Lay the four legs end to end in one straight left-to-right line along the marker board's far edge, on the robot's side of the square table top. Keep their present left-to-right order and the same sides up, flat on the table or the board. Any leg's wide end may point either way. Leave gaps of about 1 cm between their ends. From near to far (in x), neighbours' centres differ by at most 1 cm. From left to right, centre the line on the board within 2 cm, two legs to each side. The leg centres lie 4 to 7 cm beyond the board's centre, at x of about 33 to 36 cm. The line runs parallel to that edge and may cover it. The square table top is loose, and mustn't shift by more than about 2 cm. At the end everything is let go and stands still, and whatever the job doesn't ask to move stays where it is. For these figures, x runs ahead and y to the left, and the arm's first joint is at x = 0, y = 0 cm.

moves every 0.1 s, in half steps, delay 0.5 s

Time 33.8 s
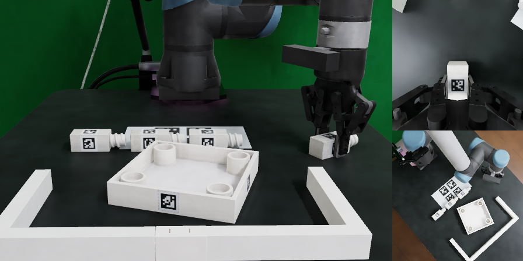C519 R555567426500600500448500585029

R500448500
R500452500
R500464500
R500476500
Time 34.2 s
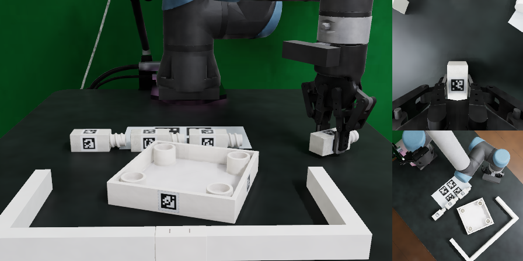C519 R555565426500600500448500585028

R500484500
R500490500
R500494500
R500496500
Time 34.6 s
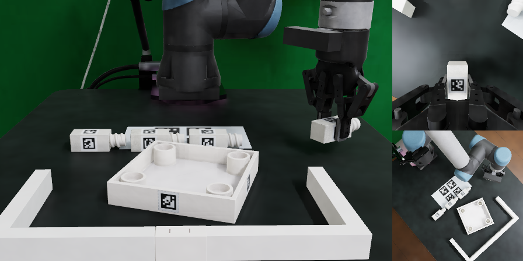C519 R555560426500600500448500585028

hold
hold
hold
hold
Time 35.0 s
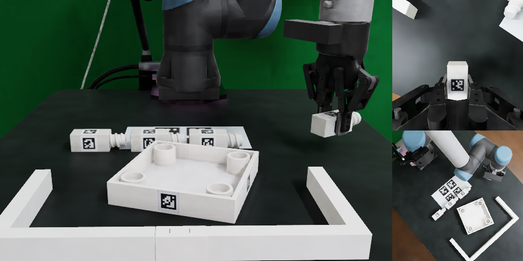C519 R555558426500600500448500585028

hold
R490500503500504500490
R480500504500510500490
R470500507500516500490
R462502508500522500490
R458502509500524500490
R455502509500524500490
R454502510500524500490
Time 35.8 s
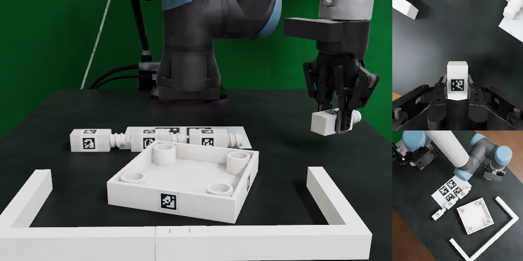C519 R555557426500600500448500585028

R454500510500524500490
R454500510500526500490
R454500510500526500490
R454502510500526500490
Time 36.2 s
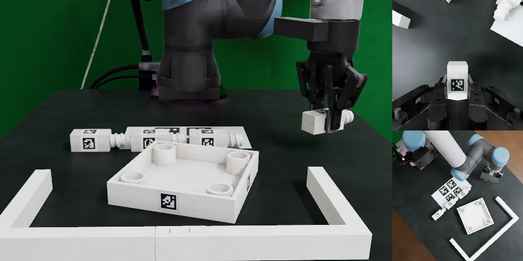C519 R551557427500600500455500589028

R455502511500526500490
R455502511500524500490
R455502511500524500490
R455502511500524500490
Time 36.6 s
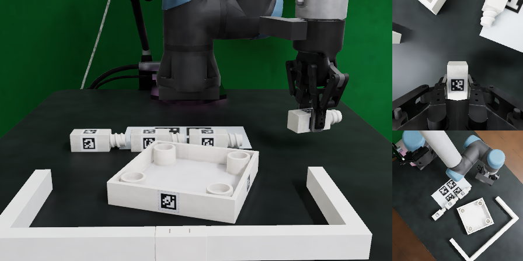C519 R545557428500600500464500593028

R454504510500526500490
R455510511500526500490
R456514510500526500490
R462522508500526500490
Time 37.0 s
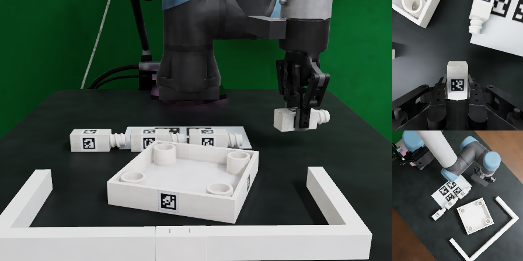C519 R540557429500600500474500596028

R468528508500524500490
R477536506500520500490
R484542506500516500490
R490546503500510500490
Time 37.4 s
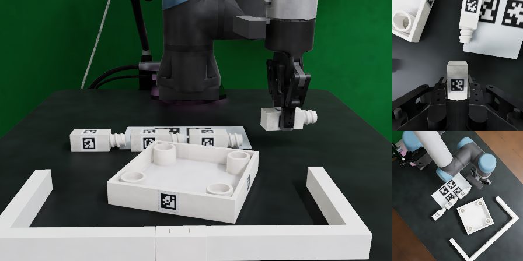C519 R535557430500600500484500599028

R494548502500506500490
R497536503500504500527
R497524503500502500527
R498512504500502500527
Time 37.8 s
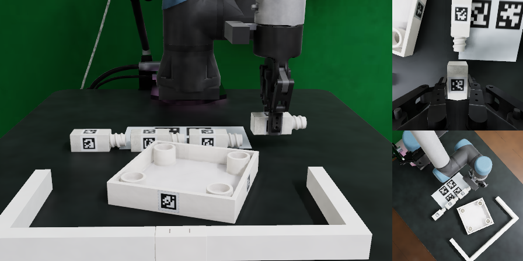C519 R531560431500600500493500600028

R498502504500502500527
R498488504500500500525
R498476504503500500510
R497464503
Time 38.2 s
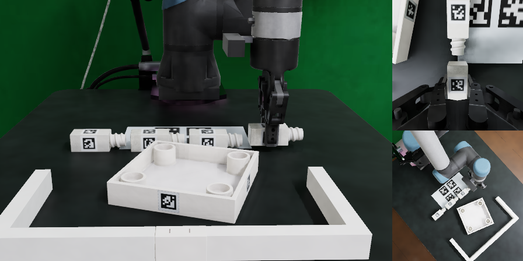C519 R530565431500600500496501600028

R498458501
R498454501
R498452501
R498452501500500500530
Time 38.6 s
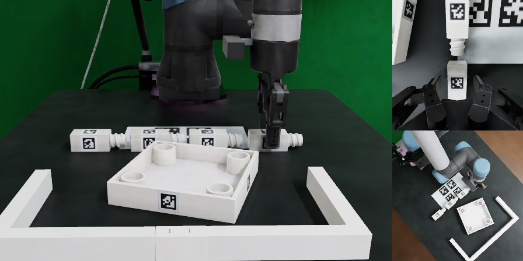C519 R530565431500600499497501600055

R497450500500500500530
R497450500500500500530
R499450498500500500530
R499450498500500500521
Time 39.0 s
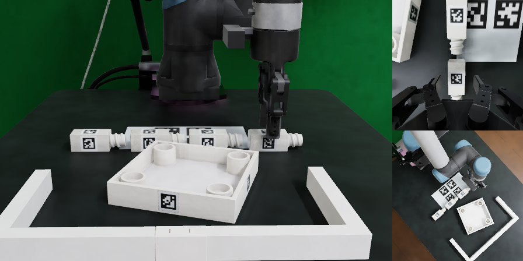C519 R530560432500600500497500600055

R499452498500500500507
R498464501
R498476501
R498486501
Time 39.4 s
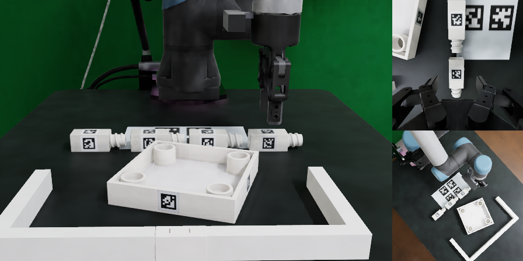C519 R530555432500600500497500600064

R500494500
hold
hold
hold
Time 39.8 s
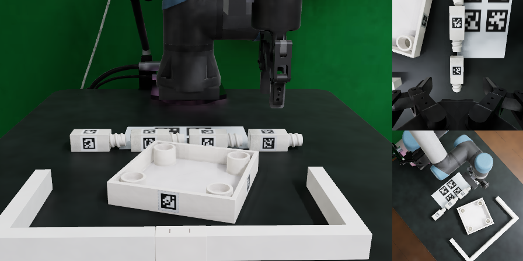C519 R530549432500600500497500600084

hold
hold
hold
hold
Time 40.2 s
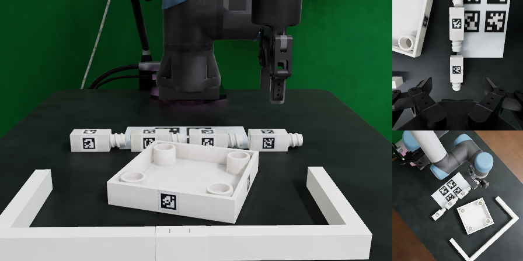C519 R530548432500600500497500600085

hold
hold
hold
hold
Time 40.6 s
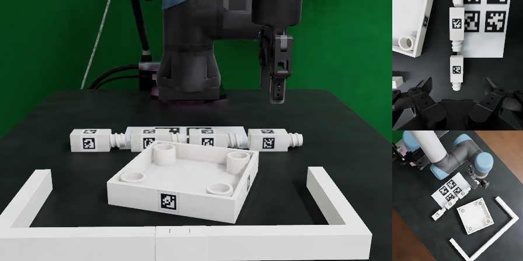C519 R530548432500600500497500600085

hold
hold
hold
hold
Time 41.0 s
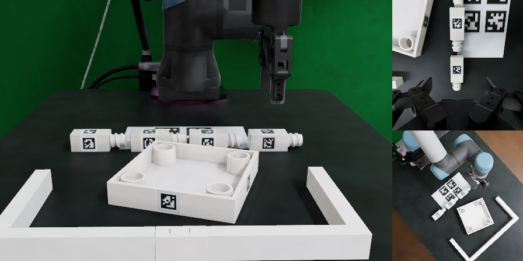C519 R530548432500600500497500600085

done
